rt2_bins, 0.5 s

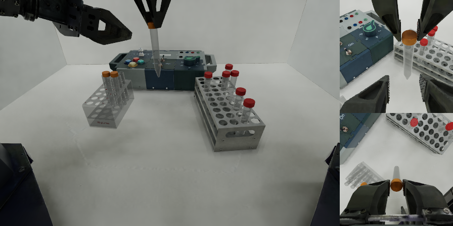R 279 46 253, -3 -3 -100, -80 -60 4, 20. L 241 107 240, 59 -70 -41, -77 -64 -1, 32. Camera -117 8 313, 80 2 -60, 1 -100 -2

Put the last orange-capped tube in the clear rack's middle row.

0 131 133 127 129 128 134 229 129 126 127 128 129 128 132
